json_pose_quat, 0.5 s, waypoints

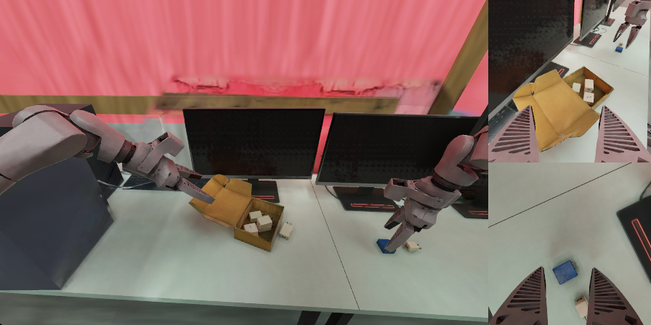R 477 -447 54, 8 12 -99, 88 -48 1, 85. L 535 163 196, 34 -62 -71, -88 -48 0, 119. Base. Camera 49 24 607, 84 2 -54, 3 -100 1
{"right": {"position": [0.477, -0.447, 0.054], "rotation": [0.031, -0.857, -0.511, -0.065], "gripper": 0.085}, "left": {"position": [0.535, 0.163, 0.196], "rotation": [0.196, 0.795, -0.471, 0.328], "gripper": 0.119}, "base": [0.000, 0.000, 0.000]}

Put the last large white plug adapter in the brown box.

{"right": {"position": [0.562, -0.347, 0.084], "rotation": [0.010, -0.868, -0.485, -0.105], "gripper": 0.087}}
